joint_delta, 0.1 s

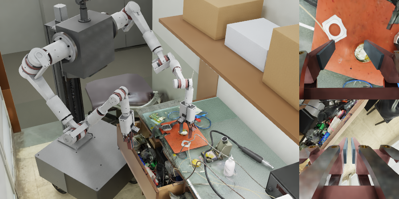R joints 137 -90 -94 -93 5 135 -5, 478 -256 108, 8 2 -100, 20 -98 0, 7. L joints -142 -104 143 -53 -34 92 54, 621 50 38, 1 -6 -100, -97 24 -3, 58. Camera 1298 -1298 1292, -46 68 -56, 83 56 0

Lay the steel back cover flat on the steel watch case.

R500500500500500500500501 L481470483571500453380501
